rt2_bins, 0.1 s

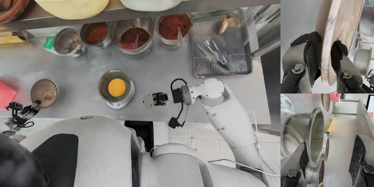R 193 -152 199, -19 97 -16, -3 15 99, 52. L 197 547 67, 81 -46 -36, 25 -28 93, 12. Camera 147 -201 696, 17 15 -97, 2 -99 -15

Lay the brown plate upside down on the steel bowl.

0 128 128 128 128 128 128 145 133 128 140 129 116 141 255
